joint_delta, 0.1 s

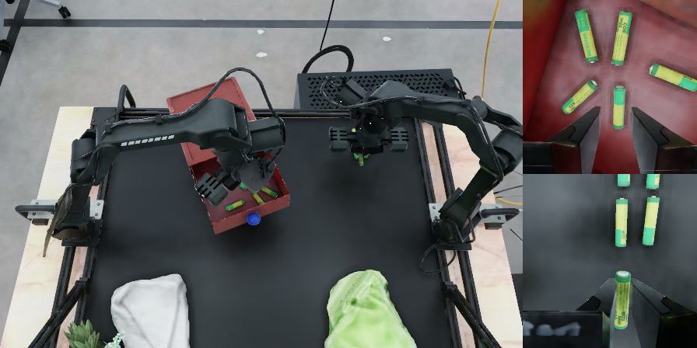R joints -44 97 62 -54 0 45, 203 -255 68, 0 1 -100, 0 -100 -1, 9. L joints 10 119 121 -85 -1 52, 71 49 202, 3 -11 -99, -73 68 -10, 21. Camera -309 -5 1037, 42 1 -91, 1 -100 -1

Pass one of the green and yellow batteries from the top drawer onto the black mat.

R502508482525502504491 L500500500500500500499
